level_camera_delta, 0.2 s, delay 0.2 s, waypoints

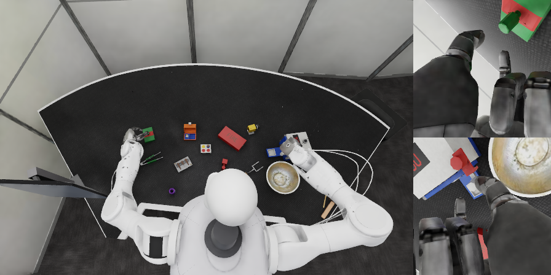R 447 1112 393, 46 87 17, 36 -1 -93, 30, tips -52 -77 196, -49 -115 196, -28 -79 95, -8 -80 88, 11 -86 81. L -389 1212 562, 47 71 53, -87 26 43, 32, tips -50 79 191, -49 120 192, -26 85 90, -5 87 85, 13 92 75. Camera 1293, 0 92 40, 100 0 0

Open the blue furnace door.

R468539503497482502502t500499500i500501500m500500500 L500500500501500499502t500501500i500499500
